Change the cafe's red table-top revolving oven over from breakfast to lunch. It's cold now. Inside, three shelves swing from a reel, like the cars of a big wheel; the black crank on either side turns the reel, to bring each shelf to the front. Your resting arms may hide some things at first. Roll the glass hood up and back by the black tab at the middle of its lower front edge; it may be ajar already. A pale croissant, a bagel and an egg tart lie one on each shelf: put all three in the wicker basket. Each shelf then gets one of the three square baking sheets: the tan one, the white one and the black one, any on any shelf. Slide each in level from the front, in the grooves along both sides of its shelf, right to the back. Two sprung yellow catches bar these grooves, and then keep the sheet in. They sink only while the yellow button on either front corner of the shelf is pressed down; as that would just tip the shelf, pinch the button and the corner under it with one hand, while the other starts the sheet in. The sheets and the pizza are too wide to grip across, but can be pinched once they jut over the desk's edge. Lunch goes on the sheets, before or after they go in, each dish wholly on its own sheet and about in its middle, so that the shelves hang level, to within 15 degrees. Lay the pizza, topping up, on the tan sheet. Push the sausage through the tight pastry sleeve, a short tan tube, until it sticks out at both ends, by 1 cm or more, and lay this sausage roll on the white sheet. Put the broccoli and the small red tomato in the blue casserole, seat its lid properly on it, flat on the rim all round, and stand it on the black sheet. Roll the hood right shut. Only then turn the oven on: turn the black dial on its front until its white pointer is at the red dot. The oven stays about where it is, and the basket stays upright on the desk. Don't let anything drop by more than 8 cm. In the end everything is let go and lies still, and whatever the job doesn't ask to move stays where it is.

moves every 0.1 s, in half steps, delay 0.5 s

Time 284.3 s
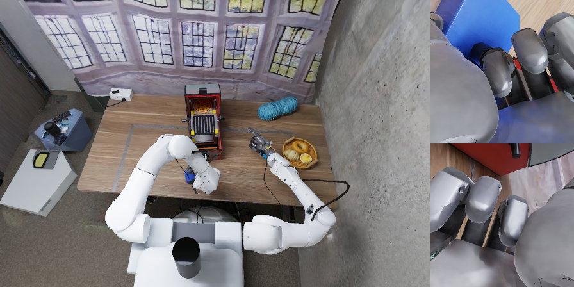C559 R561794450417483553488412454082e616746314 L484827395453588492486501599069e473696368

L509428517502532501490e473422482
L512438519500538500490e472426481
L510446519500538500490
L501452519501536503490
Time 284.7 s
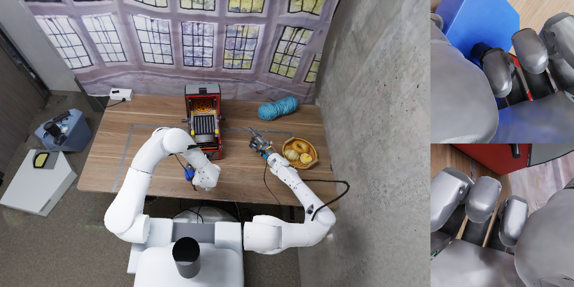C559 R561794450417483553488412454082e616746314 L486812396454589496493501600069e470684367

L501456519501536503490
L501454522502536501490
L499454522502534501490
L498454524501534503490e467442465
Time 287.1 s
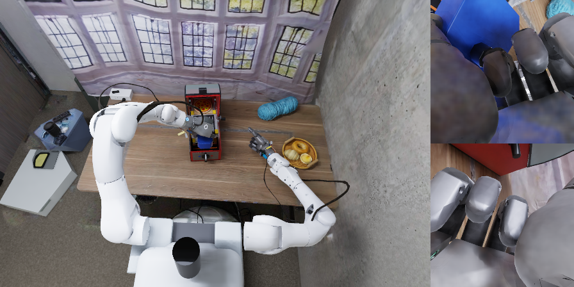C559 R561794450417483553488412454082e616746314 L499765429495588547600501509069e438652355

L503498559
L499506550
L497512545e501552526
L499512541e499552525
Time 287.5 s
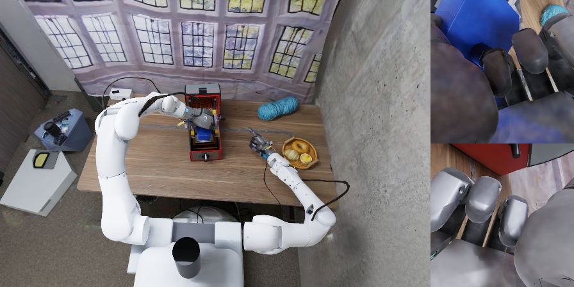C559 R561794450417483553488412454082e616746314 L497766441494588546600501509069e437660362

L504508533
L505502519
L502510508
L501514503
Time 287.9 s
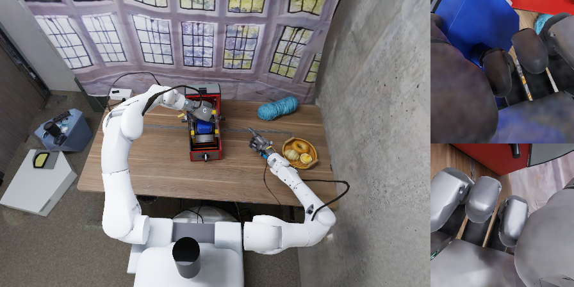C559 R561794450417483553488412454082e616746314 L496767451495588547600502509069e438669367

L502516501
L501514503
L501514503
L501514503
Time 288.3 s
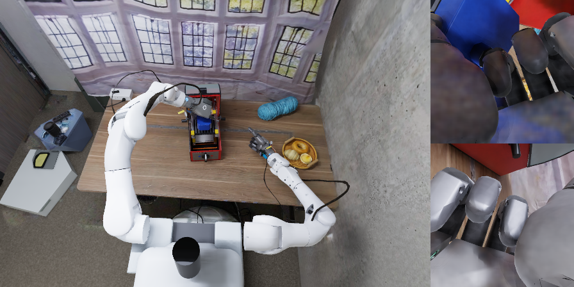C559 R561794450417483553488412454082e616746314 L496769456495588546600500510069e438676370

L501510503
L498504503
Le492506502
Le490504501
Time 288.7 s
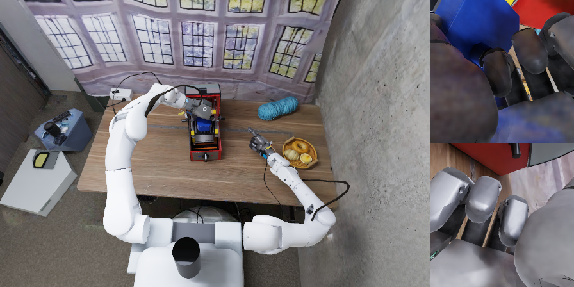C559 R561794450417483553488412454082e616746314 L497772456496589546600500509069e439677370

L504496500
L504496500
hold
hold
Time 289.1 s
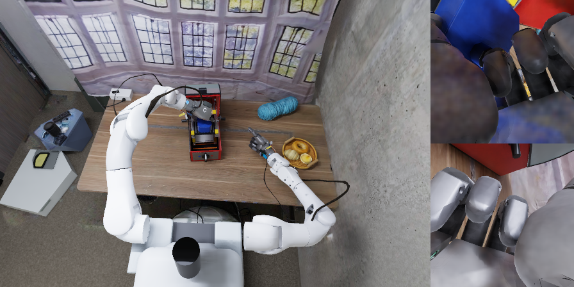C559 R561794450417483553488412454082e616746314 L496774456495588547600501509069e439678371

hold
L498504503
L497510505
L498512503
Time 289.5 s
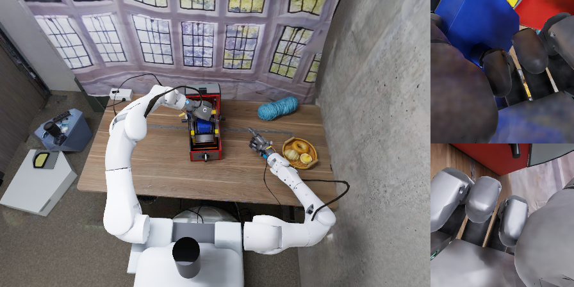C559 R561794450417483553488412454082e616746314 L497773456496588546600500509069e438679371

L500514500
L500512500
L499512497
L500510500
L498506499
L498504499
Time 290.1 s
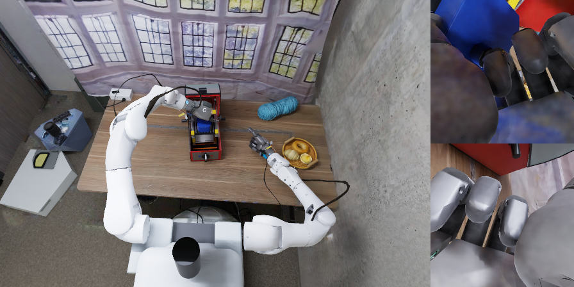C559 R561794450417483553488412454082e616746314 L496775457496588547600500509069e438680371

L499504497
L498504499
hold
hold
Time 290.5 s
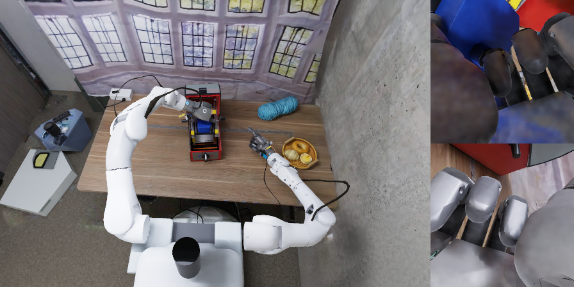C559 R561794450417483553488412454082e616746314 L496776457496588547600500509069e438681372

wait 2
L500500500500502500522
L500500500500502500522
L500502500500500500517
L501502498
hold
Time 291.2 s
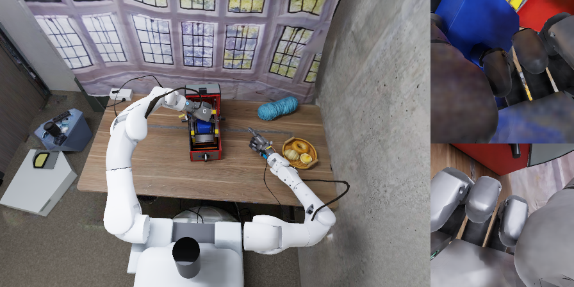C559 R561794450417483553488412454082e616746314 L496776457496588547600500509069e438681372

hold
hold
hold
hold
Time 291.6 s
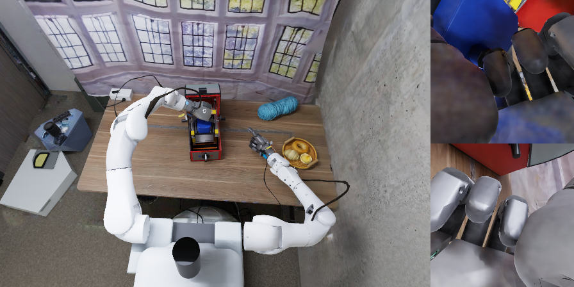C559 R561794450417483553488412454082e616746314 L496776457496588547600500509083e438680371

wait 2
L500472496
L500442496
L499420502502496497500
L499416506503494495500
L494432510504482489500
L492442518507472481500
L486458517507470476500
L488466514507470476500
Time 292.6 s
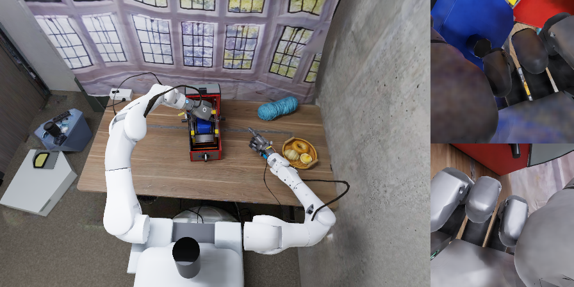C559 R561794450417483553488412454082e616746314 L497768456496589546600499510083e436676370

L491470508503470479500
L491470504500468479500
L493468500500468479500
L496468495499468478500e451492474
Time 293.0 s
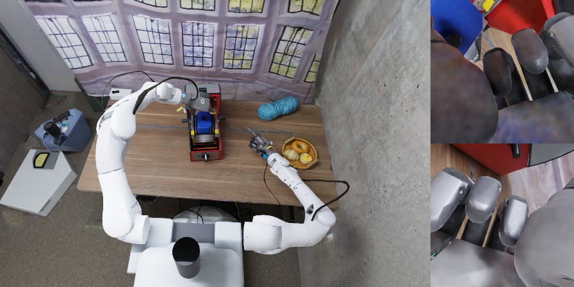C559 R561794450417483553488412454082e616746314 L495757459499587549596487526083e429669366

L497466489496468479500e455492474
L501464487494470478500
L505464484494470478494
L503464483493468480494
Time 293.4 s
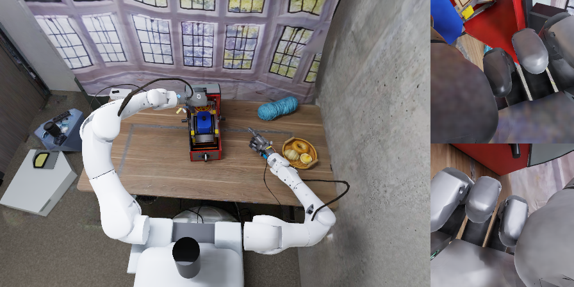C559 R561794450417483553488412454082e616746314 L493752461500587550584472547083e418666361

L504464477493470480495
L504462477496470479500
L504464481496470479500
L506464482497472477500
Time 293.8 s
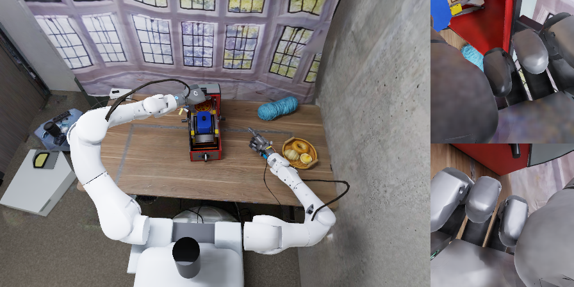C559 R561794450417483553488412454082e616746314 L492746460502588547565463567082e411664356

L504466505497472477495
L501470526494472478495
L499484550493484489500
L498494568497496498500
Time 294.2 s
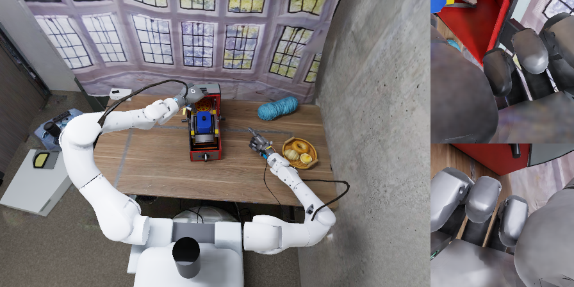C559 R561794450417483553488412454082e616746314 L491740456505590543541459582077e407663353

L493502577496500500500
L493506552
L493514544
L497520542497500501500
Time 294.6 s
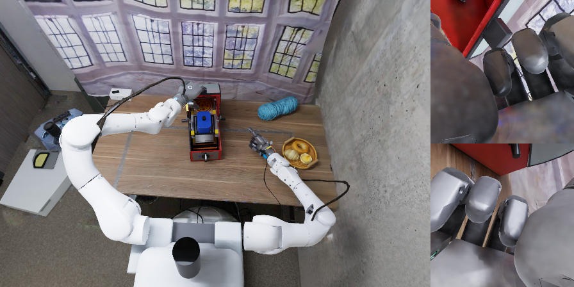C559 R561794450417483553488412454082e616746314 L491735460509591540521459589071e407665354

L495524541
L496516530497498501500
L498520511
L503520499
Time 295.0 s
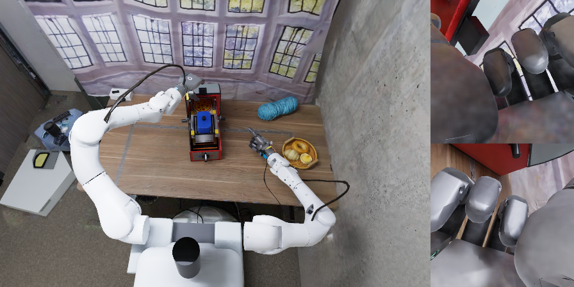C559 R561794450417483553488412454082e616746314 L490736472509592539521460589071e412668359

L500520496
L500520496e494514503
L499518495e492514502
L500516496
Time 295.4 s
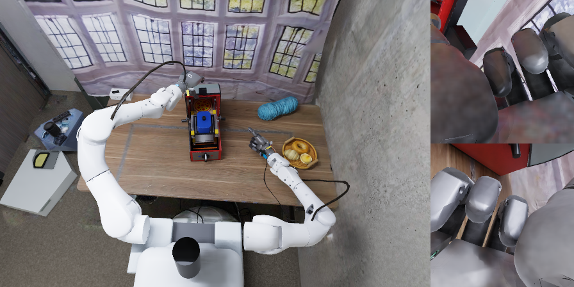C559 R561794450417483553488412454083e616746314 L489740477508593537521462590071e414671362

L500514496
L499512497
L499506497
L497504501
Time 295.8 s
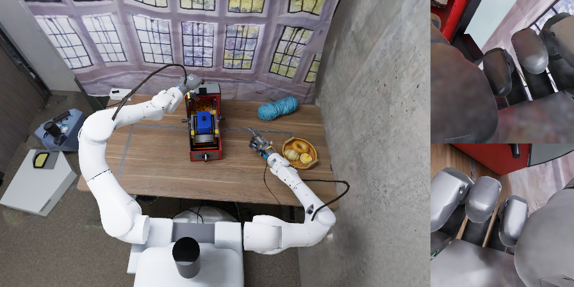C559 R561794450417483553488412454083e616746314 L490744476508593537521462590071e414673363

hold
hold
L497498501
L497498501
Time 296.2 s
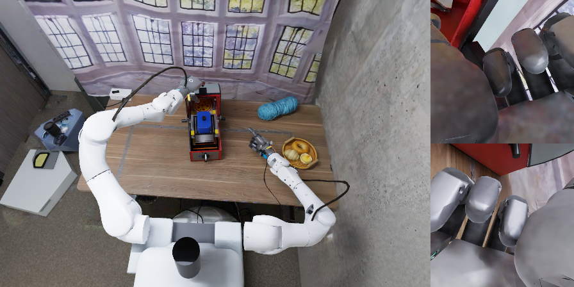C559 R561794450417483553488412454083e616746314 L490746476508593537521462590071e414674363

hold
hold
hold
L500494484
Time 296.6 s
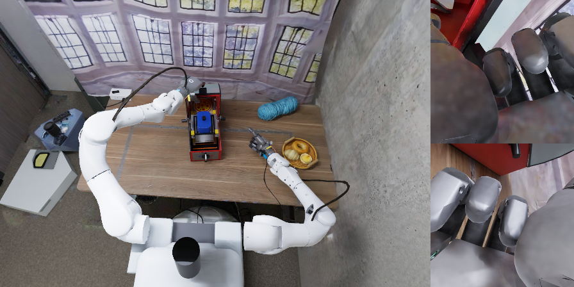C559 R561794450417483553488412454083e616746314 L490747476508593537521463590071e413674363

L502490464
L505490447503504499500
L505492439503506499500
L506500430503506499500
L507506423505508499500
L507508435503506499500
L508514433503506499500
L508520426503508499500
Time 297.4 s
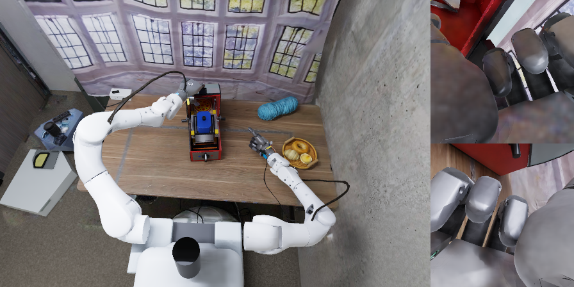C559 R561794450417483553488412454083e616746314 L490745467509592538522461589071e409672359

L508522433501508498500
L508528433501506498500
L510536427503506499500
L510536434500508500500
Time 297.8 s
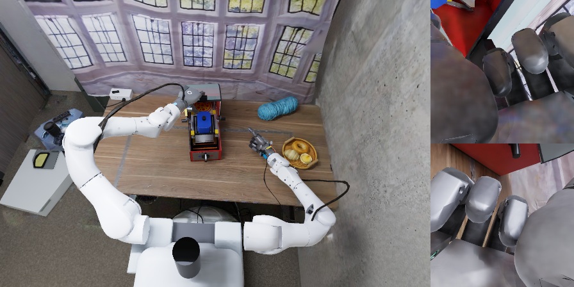C559 R561794450417483553488412454083e616746314 L490745455511590542524457587071e404670355

L509542436500508500500e481524496
L510552430501508498500e483532502
L510554434498508496500
L509560436497508498500
